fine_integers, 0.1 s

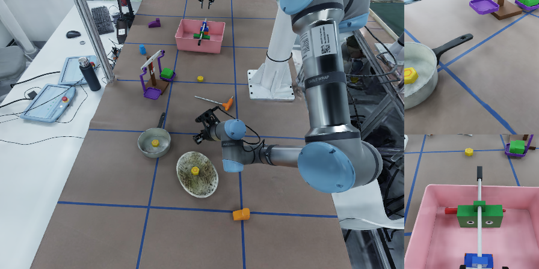R 410 -540 209, 7 56 -82, 99 -11 1, 44. L 408 464 92, 47 -45 -76, -69 -72 0, 46. Camera 366 1136 1015, 2 -59 -81, -100 -4 0
41046,-53968,20919,-19910,-17903,-6252,4361,40815,46437,9216,25293,-10212,9410,4599

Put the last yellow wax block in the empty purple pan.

41052,-53963,20917,-19914,-17899,-6249,4406,40137,35146,8691,25227,-9769,9812,4557
